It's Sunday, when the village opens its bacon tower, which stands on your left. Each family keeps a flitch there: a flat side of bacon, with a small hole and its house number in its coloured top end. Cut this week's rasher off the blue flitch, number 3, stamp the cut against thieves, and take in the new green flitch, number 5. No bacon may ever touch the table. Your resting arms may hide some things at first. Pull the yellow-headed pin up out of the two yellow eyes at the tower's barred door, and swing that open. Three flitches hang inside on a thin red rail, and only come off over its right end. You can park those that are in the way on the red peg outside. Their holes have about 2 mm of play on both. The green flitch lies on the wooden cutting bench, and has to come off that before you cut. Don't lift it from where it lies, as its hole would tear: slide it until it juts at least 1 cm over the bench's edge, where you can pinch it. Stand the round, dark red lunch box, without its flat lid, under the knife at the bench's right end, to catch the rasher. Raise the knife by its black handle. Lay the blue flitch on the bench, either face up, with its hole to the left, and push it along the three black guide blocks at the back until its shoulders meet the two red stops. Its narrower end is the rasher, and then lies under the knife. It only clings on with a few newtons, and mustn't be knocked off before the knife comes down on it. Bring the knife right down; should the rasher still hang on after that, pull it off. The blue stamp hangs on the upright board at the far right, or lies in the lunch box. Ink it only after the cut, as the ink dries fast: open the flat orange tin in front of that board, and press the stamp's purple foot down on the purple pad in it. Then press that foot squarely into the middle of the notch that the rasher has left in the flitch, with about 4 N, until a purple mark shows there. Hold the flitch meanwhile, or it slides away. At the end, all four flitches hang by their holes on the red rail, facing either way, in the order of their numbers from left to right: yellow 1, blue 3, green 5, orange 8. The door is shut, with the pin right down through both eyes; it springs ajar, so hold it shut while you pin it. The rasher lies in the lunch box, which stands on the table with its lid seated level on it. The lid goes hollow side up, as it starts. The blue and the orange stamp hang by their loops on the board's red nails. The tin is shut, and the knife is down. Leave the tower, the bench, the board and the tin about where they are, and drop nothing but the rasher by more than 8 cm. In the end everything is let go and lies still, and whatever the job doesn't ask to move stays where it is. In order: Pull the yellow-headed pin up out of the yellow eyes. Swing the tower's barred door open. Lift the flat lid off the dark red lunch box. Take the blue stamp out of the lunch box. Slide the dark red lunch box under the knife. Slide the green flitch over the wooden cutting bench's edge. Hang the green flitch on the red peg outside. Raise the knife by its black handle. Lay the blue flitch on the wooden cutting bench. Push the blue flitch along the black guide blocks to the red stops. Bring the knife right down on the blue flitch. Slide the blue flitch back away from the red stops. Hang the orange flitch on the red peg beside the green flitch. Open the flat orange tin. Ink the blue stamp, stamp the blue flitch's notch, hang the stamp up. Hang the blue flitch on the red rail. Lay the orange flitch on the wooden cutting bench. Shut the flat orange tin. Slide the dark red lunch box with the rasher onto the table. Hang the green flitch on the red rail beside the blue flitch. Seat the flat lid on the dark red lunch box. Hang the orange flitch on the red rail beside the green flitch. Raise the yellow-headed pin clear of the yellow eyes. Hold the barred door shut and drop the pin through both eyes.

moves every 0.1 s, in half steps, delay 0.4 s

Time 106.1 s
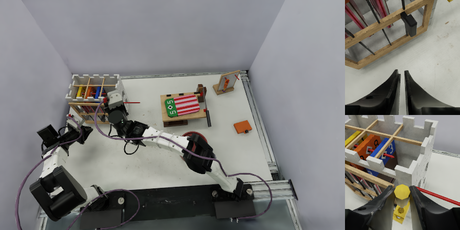C561 R426691371455506589589511544019 L400717352546538580585506448029

R490532505 L489468449483478481495
R494514504 L488460465481468485495
R494504502 L502466472475462484492
R494500502 L508474474469456484495
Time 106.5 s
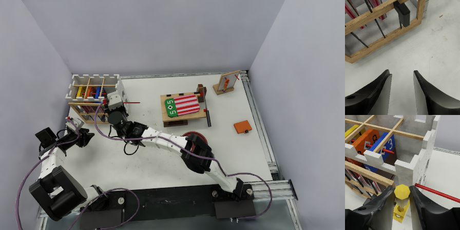C561 R425697371456509589590508544019 L398718346547541578586500449030

R496502502 L512478477465452484492
R496502504 L515478479463450484494
R496500502 L511478479463448484491
R496500502 L508480474461444485494
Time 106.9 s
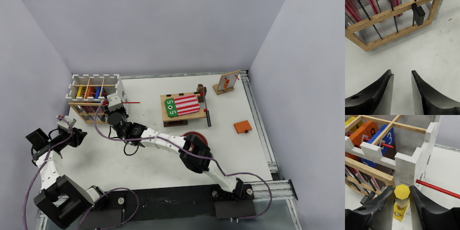C561 R425698371456510589590508544019 L394709345532544584593501464022

L506480472461442487494
L504480470459440489500
L504480468456440491500
L502482464454440491500
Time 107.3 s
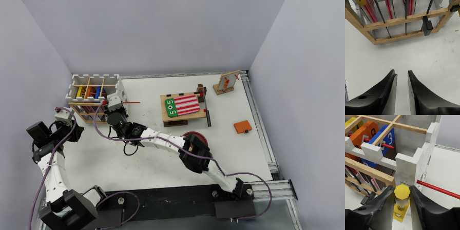C561 R424699372456509589590508544019 L394700347514551585599498484011

L514496473448452491493
L523510479443462488493
L536522494437478488500
L542528505435488488500
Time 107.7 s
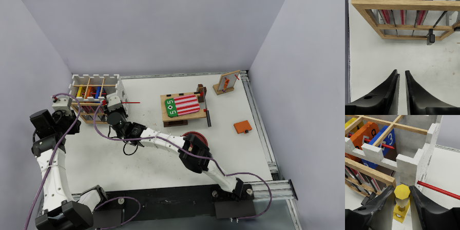C561 R424698372456510589590508544019 L396688350494558581600498508007

L540534507435492488500
L540538503437496488500
L530540508452496491500
L523538516468498494500
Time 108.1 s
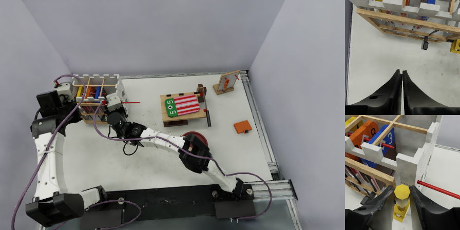C561 R424699372456510589590507544019 L400683357489571569598498519000

L515534517480498497500
L509544511484500497500
L506554502486500499500
L504562496488500499500
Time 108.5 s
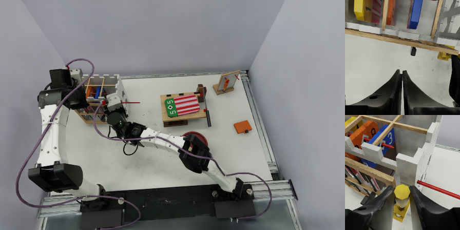C561 R424699372456510589590507544019 L405684368491582557598497519000

L505558490488500499500
L503556478484500499500
L502548470484500499500
L502550462480500499500
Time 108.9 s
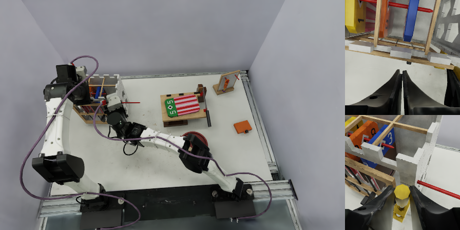C561 R424699372456510589590507544019 L406687373491582557598497519000

L505548458480500497500
L505542456480500497500
L505542456480500497500
L505540454480500497500
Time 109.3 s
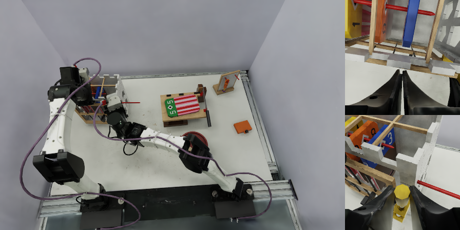C561 R424699372456510589590507544019 L407692373492583555598498519000

L505536456482500497500
L505530458484500499500
L505524460486500499500
L504520462486500499500
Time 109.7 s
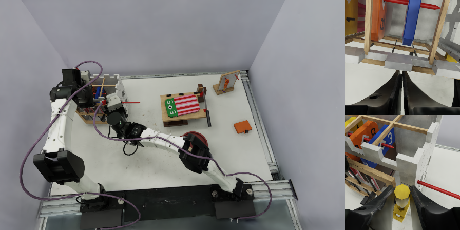C561 R424699372456510589590507544019 L407695372492585553598498519000

L504518462488500499500
L504518462488500497500
L504516466488500497500
L502506474492500499500
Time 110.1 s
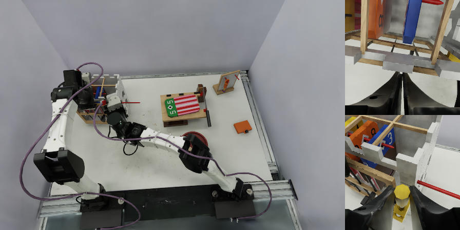C561 R424699372456510589590507544019 L407696371492585551598498519000

L501502482494500500500
L501504486
L501504492
L500504496
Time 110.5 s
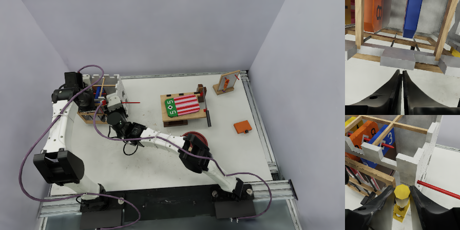C561 R424699372456510589590507544019 L407698368492587549598498519000

hold
hold
hold
hold
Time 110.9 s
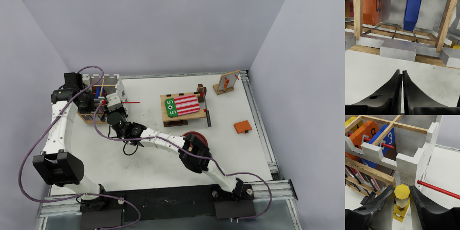C561 R424699372456510589590507544019 L407698366492588547598498519000

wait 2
R500492500 L501492478492500499500
R502484498500500504490 L505484452484500497500
R506468496502500506490 L502452462500502500514
R508456495501500508490 L501414484522506501507
R510446495503500508490 L498404502544508503508
R512438495503500510490 L497408510554510505500
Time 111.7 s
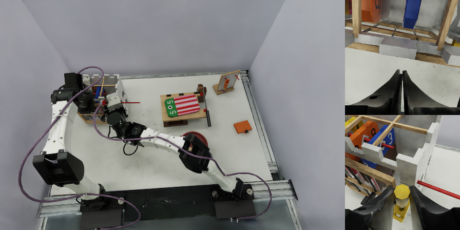C561 R424698372456509589590508544019 L408699364493590543598499519000

R512438495503500510490 L501444514556514506508
R512440495503500510490 L499482520554516503507
R512440493503500510490 L498508524552518503512
R512438493503500510490 L496512528556518504507
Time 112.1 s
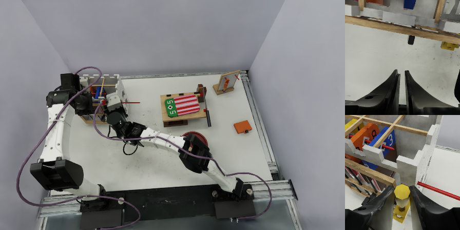C561 R424698372456509589590508544019 L408689360492585553598498518008

R512440495503500510490 L498502526562520506512
R512440495503500510490 L500492526568522506507
R512444495503500510490 L500486524572522507513
R508458495502500506490 L501486522572524507508
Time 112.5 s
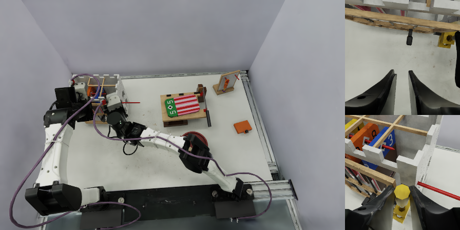C561 R424698372456509589590508544019 L409693356494574567599497512021

R504484496 L499492522570520508510
R498512500 L498494524565518510505
R496528502 L494502532554512509500
R496528502 L492504538544508509500
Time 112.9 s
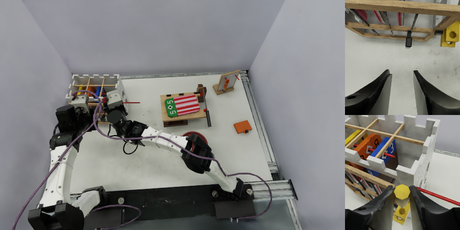C561 R426688371455505589589512544019 L409700353499556583600495505035

R496526502 L487498539534504508500
R496524502 L492500532524504508500
R496522504 L496500524514506505500
R496520502 L499502518508506503500
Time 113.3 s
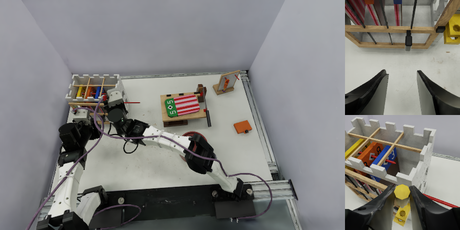C561 R426687371455505589589512544019 L408708353501540592600496500039

R496520502 L499506514504506502500
R496518502 L501510512502506502500
R496514502 L501514510
R498508502 L501514510502506502500
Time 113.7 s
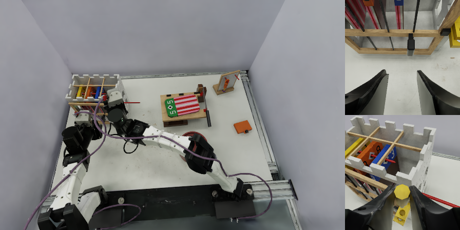C561 R426687371455505589589512544019 L408711355501536593600497500039

L503514508502506502500
R500494500 L503508510502506502500
R500492500 L503502510504506502500
R500492500 L501498512504506502500
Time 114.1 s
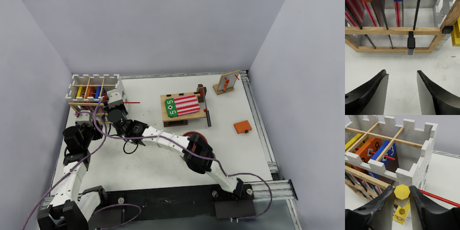C561 R426690371455507589589511544019 L408714355502538593600497500039

R500492500 L501496510506504502500
R500492500 L501496510506506502500
R502494500 L501494510506506502500
L501494510506504502500
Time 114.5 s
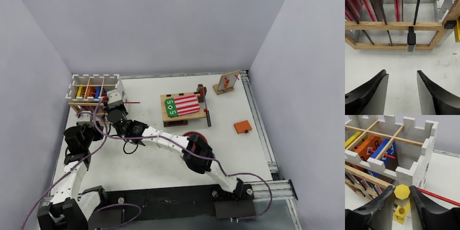C561 R426690371455507589589511544019 L408716355502539592600496500039

L501494510506504502500
L501496508
L502496504
hold
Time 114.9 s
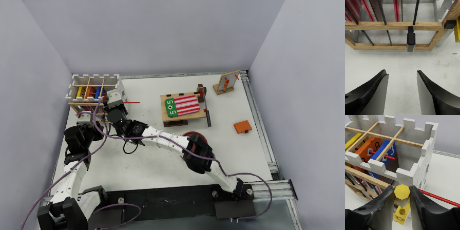C561 R425690371455506589589511544019 L408716355502539592600497499039

hold
hold
hold
L498498506502496500511
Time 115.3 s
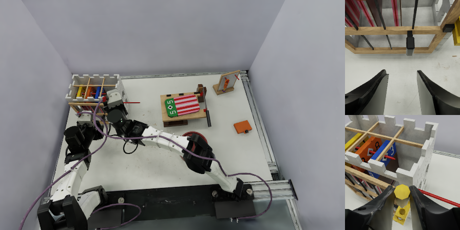C561 R425690371455506589589511544019 L408715356503537593600498497039

L497494514504492500511
L509498523504494500509
L518502531504496498500
L518504537
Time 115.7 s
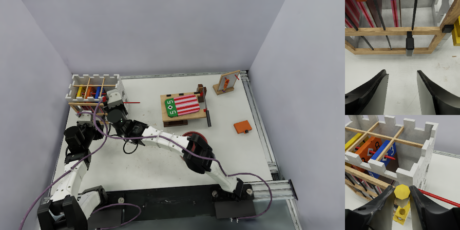C561 R425690371455506589589511544019 L409715356503537593600498497043

L509504541504496498500
L499500544504494498495
L495492550506494498495
L495488546506494498500
